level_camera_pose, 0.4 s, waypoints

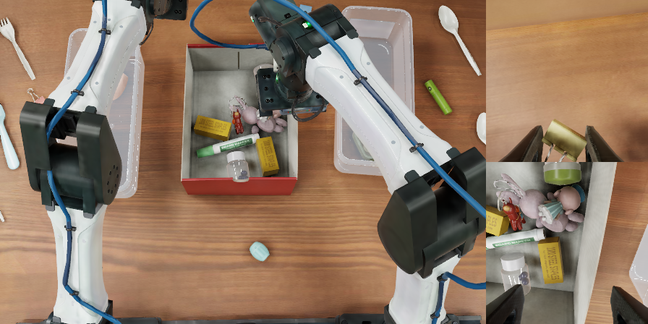R 70 750 338, -4 99 9, 99 3 10, 57. L -142 770 563, 2 80 60, 99 4 -9, 28. Camera 906, 0 95 31, 100 0 0
R518688334496599509599503510057 L465692391502580560599504491028

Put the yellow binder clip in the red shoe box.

R532684334497599510600503506058 L472680375485575565598504518000
